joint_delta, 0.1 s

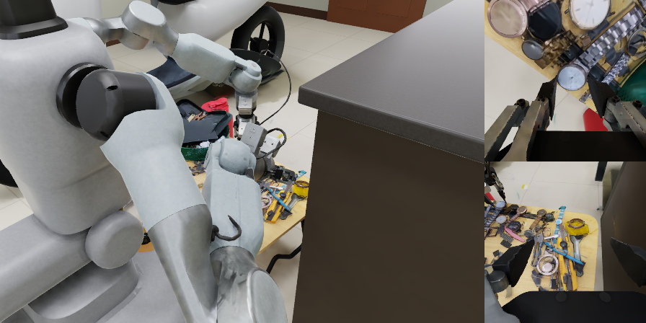R joints -80 38 17 137 62 -30 40, 423 -214 157, 81 12 -58, 13 -99 -2, 92. L joints -28 -85 96 -46 -9 -11 59, 634 74 16, 12 8 -99, -58 82 0, 40. Camera -276 -670 752, 63 53 -56, 64 -77 0

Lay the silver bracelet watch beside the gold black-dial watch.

L499500499499502497501460
